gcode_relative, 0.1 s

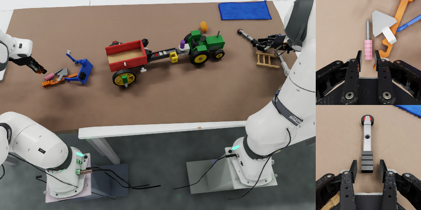R 557 -573 16, 61 46 -65, 60 -80 0, 44. L 394 526 78, 17 -18 -97, -75 -67 0, 26. Camera -235 17 914, 44 -3 -90, -6 -100 0

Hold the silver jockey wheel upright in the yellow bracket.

T1 G91 G1 X-0.2 Y0.0 Z-0.4 A0.1 B0.1 C0.0 S3.9
T2 G91 G1 X0.0 Y0.0 Z0.0 A0.0 B0.0 C0.0 S26.6
